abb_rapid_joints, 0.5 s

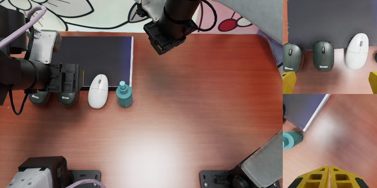R joints 32 99 95 -73 -1 -3, 304 -29 192, 17 14 -97, 59 -81 -1, 0. L joints 3 54 47 -52 4 6, 239 232 164, 52 -4 -85, -8 -100 0, 88. Camera -29 18 581, 46 1 -89, 0 -100 -1
T_ROB_R: MoveAbsJ [32.4,99.4,95.2,-73.2,-1.3,-3.2], vmax, fine, tool0;
T_ROB_R: g_MoveTo 0.0;
T_ROB_L: MoveAbsJ [2.5,53.8,47.2,-52.4,3.8,6.2], vmax, fine, tool0;
T_ROB_L: g_MoveTo 87.7;

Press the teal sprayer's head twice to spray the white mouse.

T_ROB_L: MoveAbsJ [4.0,54.5,50.1,-53.4,6.3,9.2], vmax, fine, tool0;
T_ROB_L: g_MoveTo 88.1;
